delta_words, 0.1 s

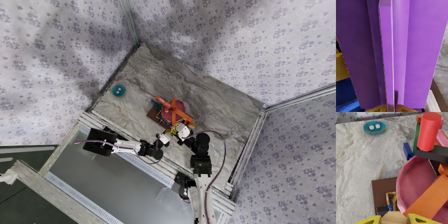R 37 692 73, -65 38 65, 71 0 71, 15. L 19 837 63, 68 25 69, 72 0 -70, 3. Camera 942, 0 97 23, 100 0 0

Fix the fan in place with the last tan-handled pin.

R down 4 away 1 tipnear 1 close 15 L right 0 tipaway 0 close 3
